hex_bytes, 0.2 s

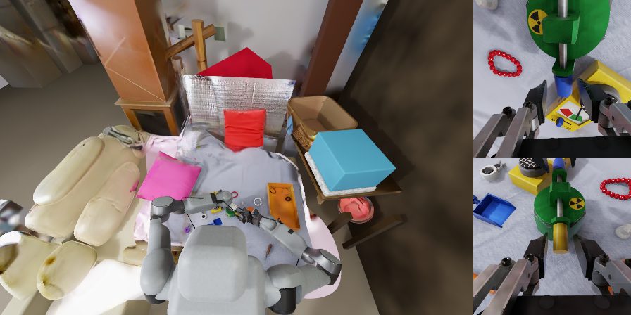R 32 1261 527, -56 68 47, 64 1 76, 33. L -66 1258 610, -6 93 37, -63 26 -74, 36. Camera 1330, 1 76 65, 100 -2 0

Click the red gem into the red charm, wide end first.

80A7F874D800800800A867B67F377E8008008009E1
